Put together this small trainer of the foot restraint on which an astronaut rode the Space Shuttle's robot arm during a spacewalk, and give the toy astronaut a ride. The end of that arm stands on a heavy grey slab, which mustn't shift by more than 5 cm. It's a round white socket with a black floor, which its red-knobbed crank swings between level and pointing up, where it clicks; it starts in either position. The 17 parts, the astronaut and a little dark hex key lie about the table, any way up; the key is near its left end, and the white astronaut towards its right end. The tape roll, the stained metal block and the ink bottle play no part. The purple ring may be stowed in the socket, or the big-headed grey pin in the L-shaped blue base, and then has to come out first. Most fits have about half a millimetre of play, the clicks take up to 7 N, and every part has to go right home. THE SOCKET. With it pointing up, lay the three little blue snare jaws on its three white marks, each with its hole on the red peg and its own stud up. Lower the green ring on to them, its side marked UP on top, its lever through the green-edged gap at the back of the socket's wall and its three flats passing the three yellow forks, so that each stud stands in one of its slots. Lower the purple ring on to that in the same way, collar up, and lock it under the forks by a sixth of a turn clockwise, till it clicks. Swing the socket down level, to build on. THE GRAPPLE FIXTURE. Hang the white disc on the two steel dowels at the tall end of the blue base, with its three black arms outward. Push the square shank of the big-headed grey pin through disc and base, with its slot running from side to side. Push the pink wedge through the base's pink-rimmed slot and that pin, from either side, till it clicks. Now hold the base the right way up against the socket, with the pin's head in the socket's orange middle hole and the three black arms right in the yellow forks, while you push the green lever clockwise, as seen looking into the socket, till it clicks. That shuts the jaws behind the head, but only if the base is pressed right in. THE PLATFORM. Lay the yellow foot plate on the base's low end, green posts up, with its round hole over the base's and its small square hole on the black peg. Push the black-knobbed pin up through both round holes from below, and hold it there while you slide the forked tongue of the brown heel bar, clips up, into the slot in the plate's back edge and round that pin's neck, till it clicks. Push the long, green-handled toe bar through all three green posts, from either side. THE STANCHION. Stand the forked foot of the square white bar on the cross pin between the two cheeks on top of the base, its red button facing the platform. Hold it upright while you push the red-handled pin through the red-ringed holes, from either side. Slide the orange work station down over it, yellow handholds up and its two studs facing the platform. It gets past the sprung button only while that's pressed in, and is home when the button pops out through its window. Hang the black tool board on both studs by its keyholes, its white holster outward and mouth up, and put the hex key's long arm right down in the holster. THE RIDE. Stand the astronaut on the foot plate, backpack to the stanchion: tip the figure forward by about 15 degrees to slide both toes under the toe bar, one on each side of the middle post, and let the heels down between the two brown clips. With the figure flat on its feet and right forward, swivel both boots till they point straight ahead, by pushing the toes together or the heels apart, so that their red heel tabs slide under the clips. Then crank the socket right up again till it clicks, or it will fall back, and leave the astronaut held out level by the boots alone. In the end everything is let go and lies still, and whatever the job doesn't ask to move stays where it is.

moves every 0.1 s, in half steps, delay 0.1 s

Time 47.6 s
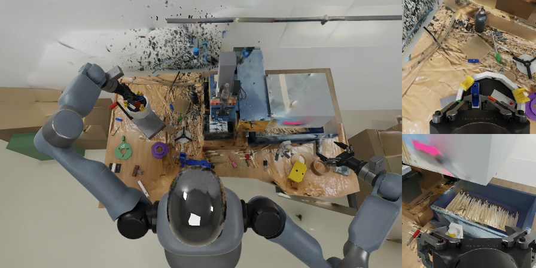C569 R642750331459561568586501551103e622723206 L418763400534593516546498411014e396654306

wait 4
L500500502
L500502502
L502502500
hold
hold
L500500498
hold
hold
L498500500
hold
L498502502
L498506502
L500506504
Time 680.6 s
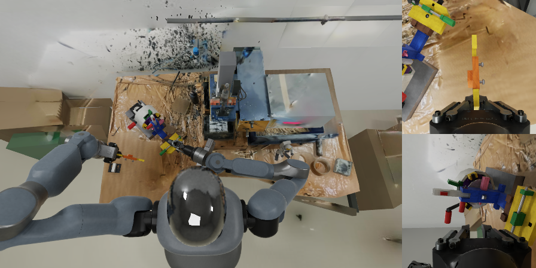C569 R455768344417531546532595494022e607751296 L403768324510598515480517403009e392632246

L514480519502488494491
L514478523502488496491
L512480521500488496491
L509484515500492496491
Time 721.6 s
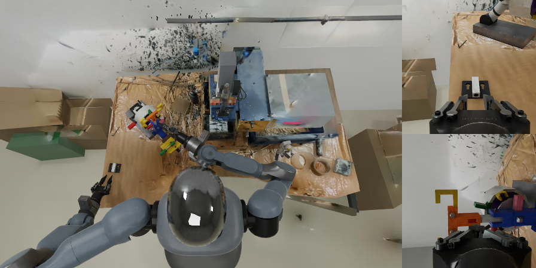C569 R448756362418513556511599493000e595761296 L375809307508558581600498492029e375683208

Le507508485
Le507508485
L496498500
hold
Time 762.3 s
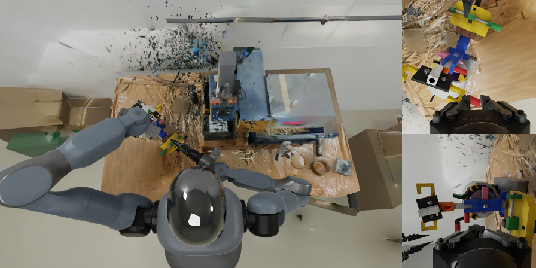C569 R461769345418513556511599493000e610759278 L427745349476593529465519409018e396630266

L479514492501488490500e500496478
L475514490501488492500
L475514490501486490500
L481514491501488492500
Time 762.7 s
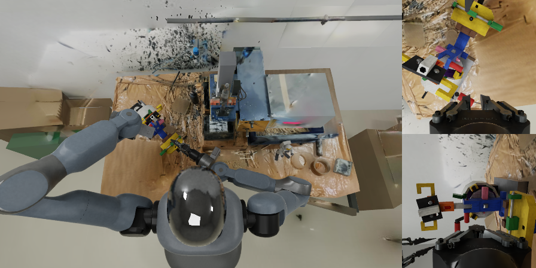C569 R461769345418513556511599493000e610759278 L423748347480594528474522406018e394631262

L479514494501488492500e505494486
L479516494501488490500e509490483
L473514494501486492500
L475514494501486492500
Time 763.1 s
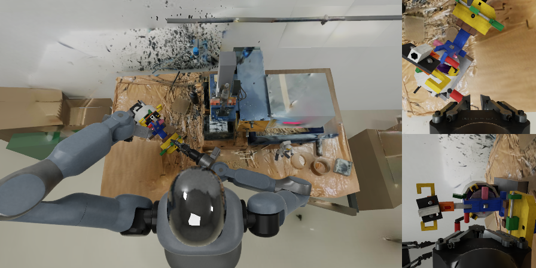C569 R461769345418513556511599493000e610759278 L419751346483595527483524404018e393631260

L480512498501488492500
L480514498501488492500e503496490
L478514498503486492500e507492489
L474514498503486492500
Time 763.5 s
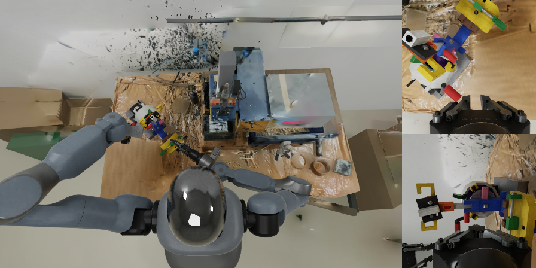C569 R461769345418513556511599493000e610759278 L415754345486595526493526404018e391633257

L476516498501486490500
L480514498501488492500e500500494
L480514502501488492500e506494496
L476516500501488492500
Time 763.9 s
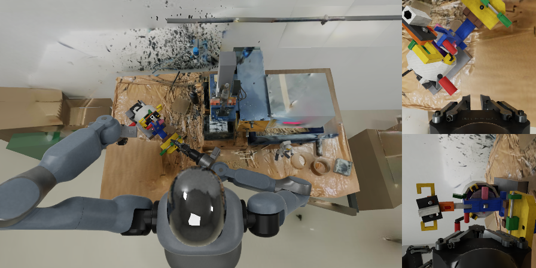C569 R461769345418513556511599493000e610759278 L411758344490596526503527404018e389634255

L474518500501486492500
L476516500501486490500
L478514502503488492500e498502496
L476514504503488492500e502498498
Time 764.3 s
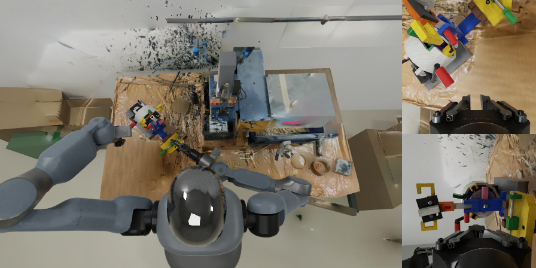C569 R461769345418513556511599493000e610759278 L407761344494596526513527405018e387636254

L476516502501486492500
L474518504501486492500
L474518504501486492500
L476516504501486492500
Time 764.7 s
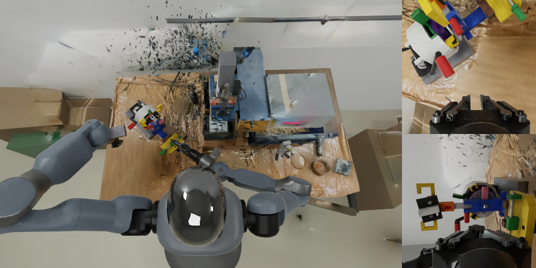C569 R461769345418513556511599493000e610759278 L402765344497596527524527407018e386638254

L478516506503488492500
L476516506503488492500
L476518506501486490500e492510501
L477516508501486490500e492508503
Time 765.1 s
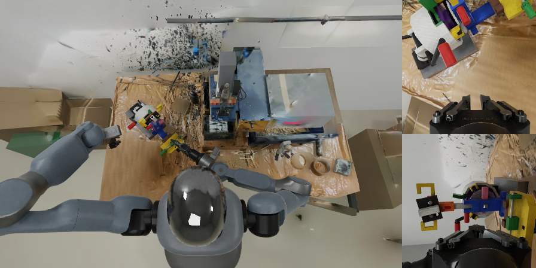C569 R461769345418513556511599493000e610759278 L398769345501596528533526409018e383641253

L472518504501486492500
L482512501502492496500
L484512505502492496500
L483514507502490494500
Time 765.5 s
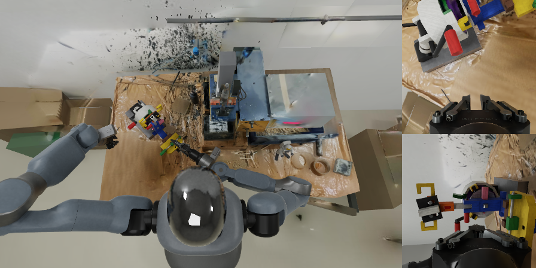C569 R461769345418513556511599493000e610759278 L394772345503596529542525412018e381643253

L476520506501488492500
L476520506501488492500
L474520506501486492500
L482514505502490494500
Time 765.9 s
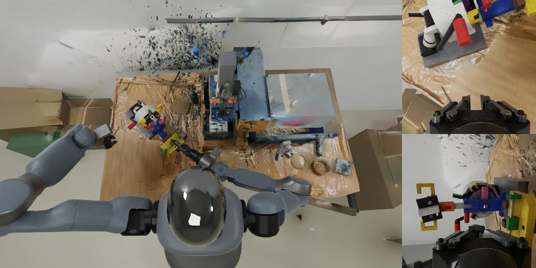C569 R461769345418513556511599493000e610759278 L390776346507595530551523417018e378647253

L482514505502492494500
L481516510502490494500
L475520510501488492500
L477522508501488492500
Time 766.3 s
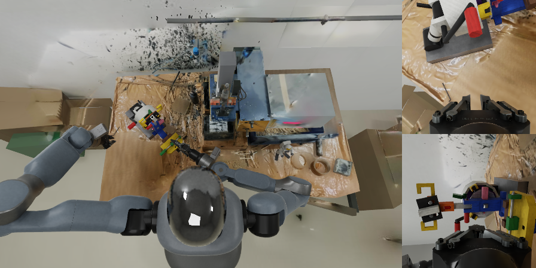C569 R461769345418513556511599493000e610759278 L387778348509594532556521420018e375651253

L474522506499488492500
L480516506500490494500
L480516506500490494500
L481520508502490494500
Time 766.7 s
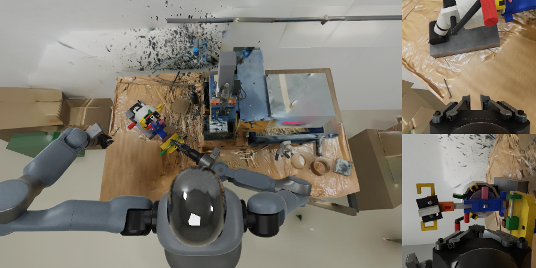C569 R461769345418513556511599493000e610759278 L383782349512594533564518425018e373656253

L477522508502488494500
L477522508501488492500
L477520508501488492500
L478518506500490494500
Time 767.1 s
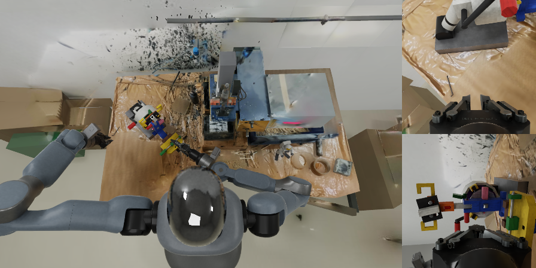C569 R461769345418513556511599493000e610759278 L380786351514593535570516430018e370660253

L481518508500490494500
L481520512502488494500
L479520512502488494500
L477520510501490492500
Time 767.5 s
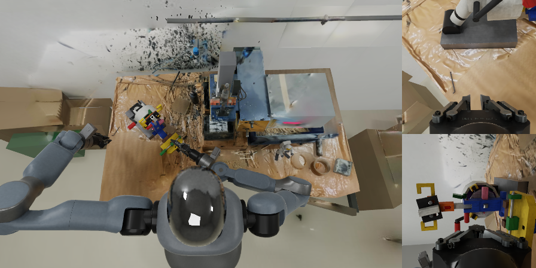C569 R461769345418513556511599493000e610759278 L376790353516592537576512436018e368665254

L477520510501490492500
L477520510500488494500
L481518512500488494500
L481518514502490494500
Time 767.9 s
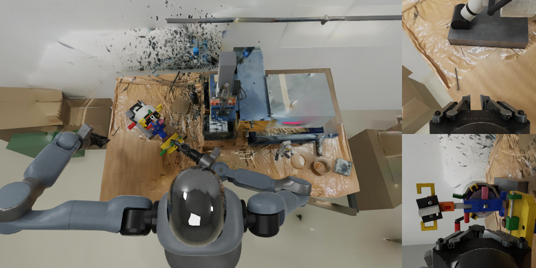C569 R461769345418513556511599493000e610759278 L373794355518591538580509441018e366671254

L479520514501490492500
L479520514501490492500
L477520514502488494500
L481520512500490494500
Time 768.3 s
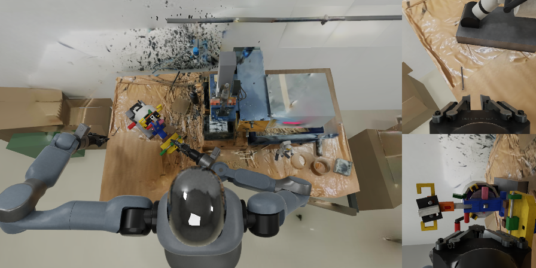C569 R461769345418513556511599493000e610759278 L369798358520589541585505448018e364679254

L485514509500492496500
L487514509500494498500
L491516511502496498500
L495518508500496496500
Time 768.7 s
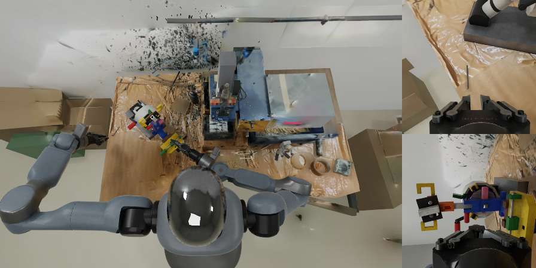C569 R461769345418513556511599493000e610759278 L367801360520589542587503451018e363684253

L495514508
L495512508502496498500
L494512506
L494512504
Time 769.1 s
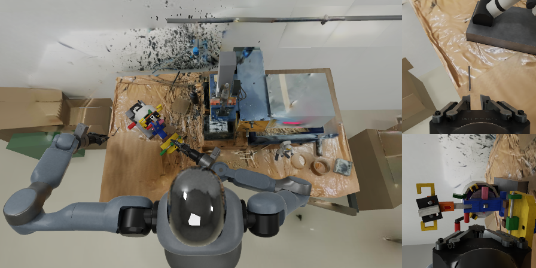C569 R461769345418513556511599493000e610759278 L367804362521588543588501453018e362691252

L496510506
L496508506500498498500
L496508504
L494504506500496498500
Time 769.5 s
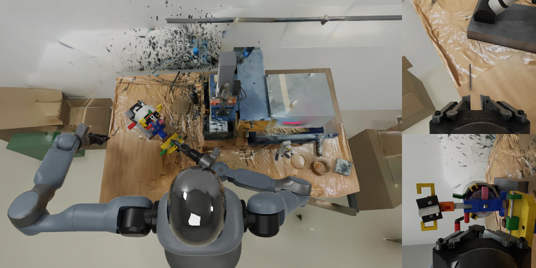C569 R461769345418513556511599493000e610759278 L366806362522588542589501454018e362698251

L497504508
L497504508
L497504508
L495504508502498500500
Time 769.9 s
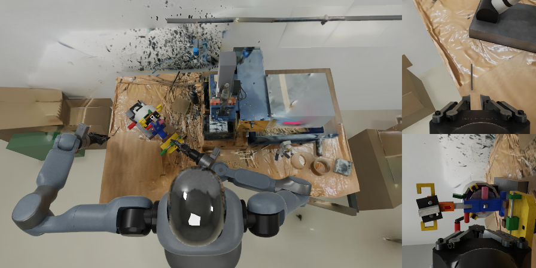C569 R461769345418513556511599493000e610759278 L366808363522588542589500455018e362703250

L497504508
L496506506502496498500
L496506506
L496502504
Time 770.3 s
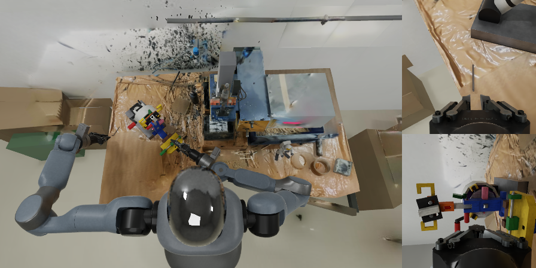C569 R461769345418513556511599493000e610759278 L366809364522587543590499456018e362706250

L498498504
L498498502
hold
hold
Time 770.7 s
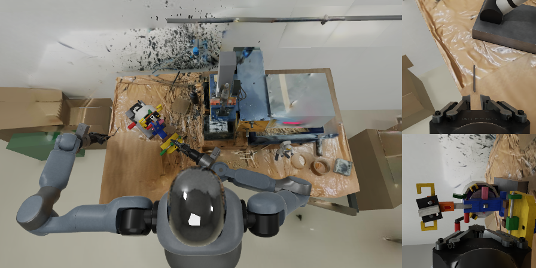C569 R461769345418513556511599493000e610759278 L365809365522587544590499457018e362709250

hold
L500508504500500500494
L502516506500502500494
L505518508502502498495
L503514508
L503512508
